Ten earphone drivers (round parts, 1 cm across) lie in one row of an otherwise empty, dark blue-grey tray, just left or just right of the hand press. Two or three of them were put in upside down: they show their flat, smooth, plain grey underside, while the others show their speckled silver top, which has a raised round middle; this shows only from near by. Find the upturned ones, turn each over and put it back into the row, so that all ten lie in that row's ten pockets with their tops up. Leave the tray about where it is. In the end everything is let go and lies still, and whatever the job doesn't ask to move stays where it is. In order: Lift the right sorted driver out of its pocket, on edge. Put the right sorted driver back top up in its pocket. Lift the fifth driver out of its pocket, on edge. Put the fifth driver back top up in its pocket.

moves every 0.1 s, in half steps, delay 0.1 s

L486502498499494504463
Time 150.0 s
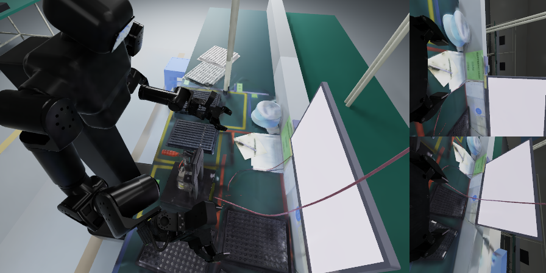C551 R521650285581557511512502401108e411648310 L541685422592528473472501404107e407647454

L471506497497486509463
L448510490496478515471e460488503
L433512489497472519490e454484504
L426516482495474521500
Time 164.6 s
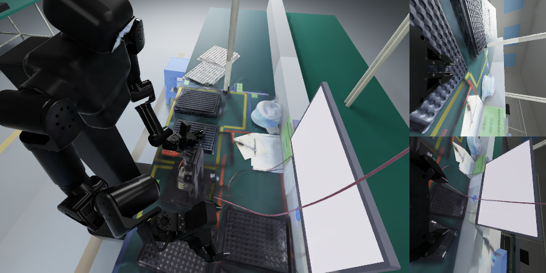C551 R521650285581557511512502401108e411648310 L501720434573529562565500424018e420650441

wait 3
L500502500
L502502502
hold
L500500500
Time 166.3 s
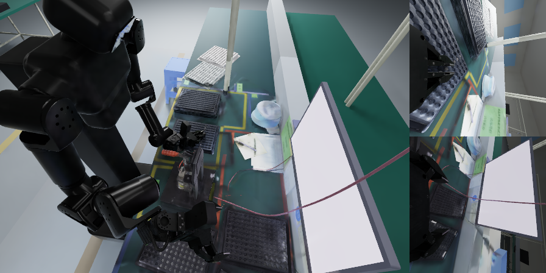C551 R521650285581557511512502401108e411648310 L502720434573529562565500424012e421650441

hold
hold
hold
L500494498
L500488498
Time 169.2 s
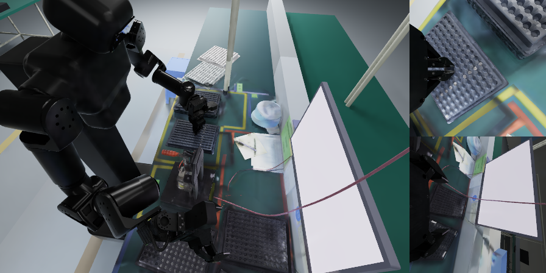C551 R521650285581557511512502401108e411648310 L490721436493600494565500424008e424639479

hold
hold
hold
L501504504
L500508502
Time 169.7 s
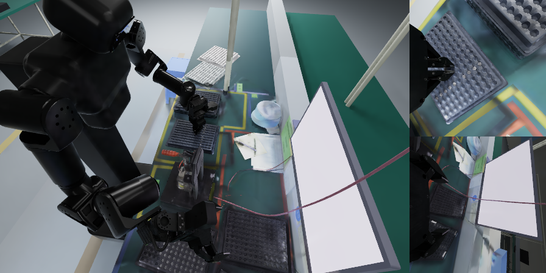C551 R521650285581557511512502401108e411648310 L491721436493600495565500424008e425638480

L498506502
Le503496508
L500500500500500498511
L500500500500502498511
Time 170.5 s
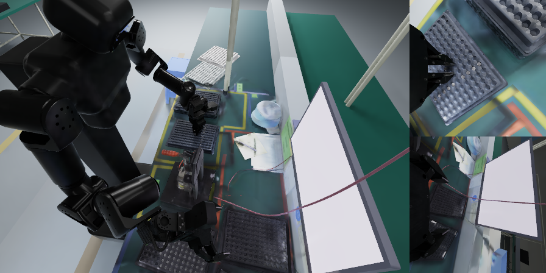C551 R521650285581557511512502401108e411648310 L491722436493600494565500424018e426638481

hold
L500492500507500493500
L500482500512500486500
L495478495517500479500
L493482495522500472500
L488488488522502472500
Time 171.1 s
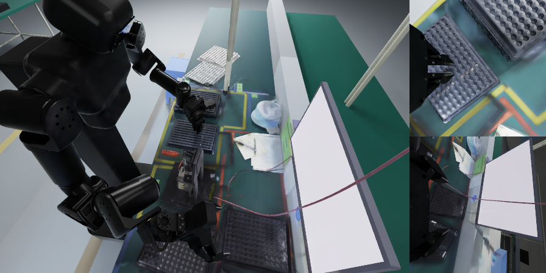C551 R521650285581557511512502401108e411648310 L492719438510599509565500424018e421638481

L488492488522502472500e470504491
L490494487522502472500e471506486
L490498487522502474500
L490500487520500474500
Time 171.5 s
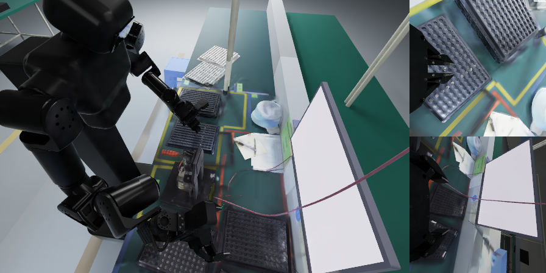C551 R521650285581557511512502401108e411648310 L492717437528593524565500424018e415639478

L490502491522500472500
L489504494522502472500
L487504492522502474500
L489504494524500474500e461516446
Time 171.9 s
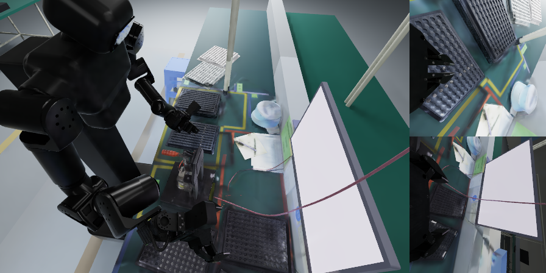C551 R521650285581557511512502401108e411648310 L491716436548579539564499423018e409641471

L489504494524500474500e461516437
L487508496522498474500
L489506498524500474500
L491508495524500474500
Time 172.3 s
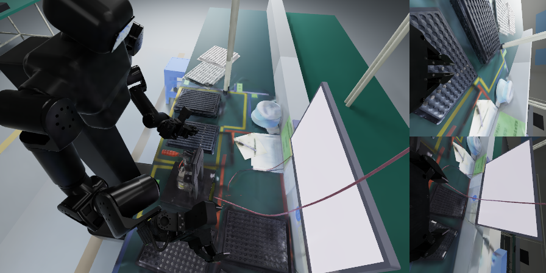C551 R521650285581557511512502401108e411648310 L490715436563559551564499423018e404644460

L493508497524500472500
L495512497524500474500
L495518497524500476500
L498514498516500485500
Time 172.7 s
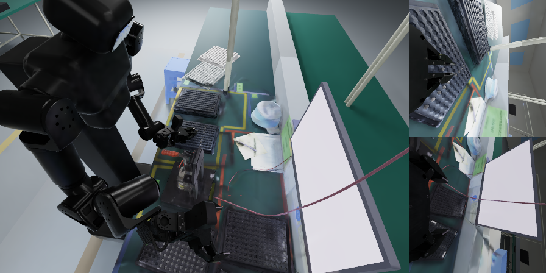C551 R521650285581557511512502401108e411648310 L489716435573535559563499423018e405647450

L500508500505500495500
hold
hold
hold
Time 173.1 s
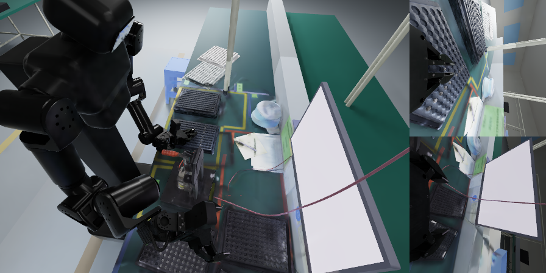C551 R521650285581557511512502401108e411648310 L489717435574529560563500423018e409649444

L502504500500498500500
L500510502500494500500
L500510502
L500508502
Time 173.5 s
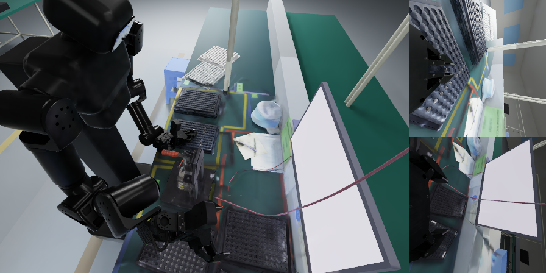C551 R521650285581557511512502401108e411648310 L489718435573529562565500424018e409649442

L500506502
hold
L500502500500500500490e510502509
L500500500500500500490e510502509
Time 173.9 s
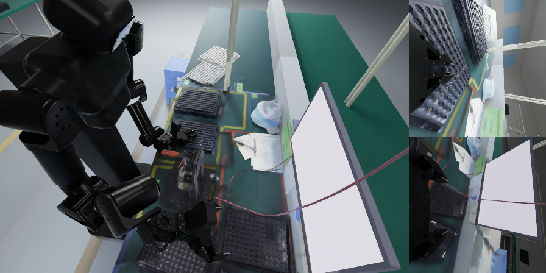C551 R521650285581557511512502401108e411648310 L489719435572529563565500424017e410649441

L504498499500502500493
hold
hold
hold
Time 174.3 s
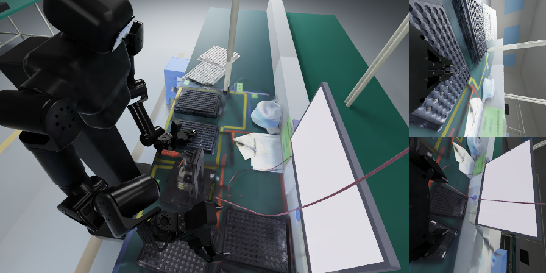C551 R521650285581557511512502401108e411648310 L490719435573529562565500424008e411649442

hold
L500492500495500507500
L502482502488500514500
L504480501481500519500
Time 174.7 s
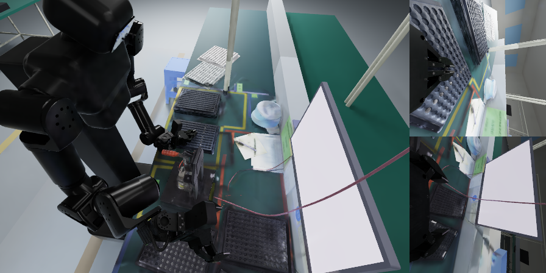C551 R521650285581557511512502401108e411648310 L490718436571535561565501424008e409648447

L506484499476500524500
L513488496474502527500
L520490497476502526500
L526492498476500524500
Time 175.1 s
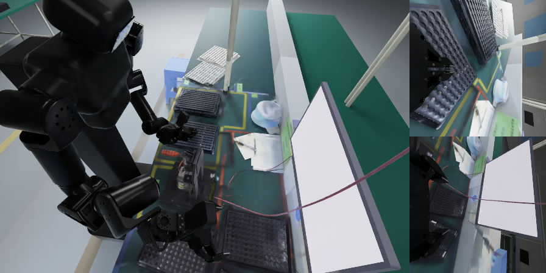C551 R521650285581557511512502401108e411648310 L491718436562556554565501424008e406646458

L528494499476500524500e505492528
L533492501476500524500e509494521
L531494503476498526500
L533494505478500524500
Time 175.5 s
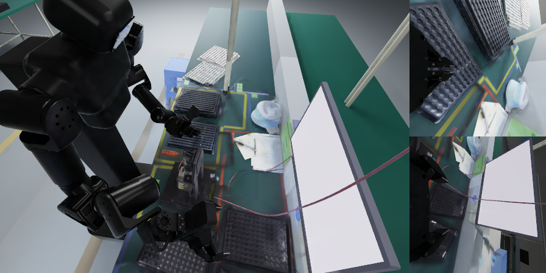C551 R521650285581557511512502401108e411648310 L495718435548577542565501424008e409644464

L535492504479500522500
L523492504488500512500
L521494503488500512500e514502500
L512504498481500521500e518502499
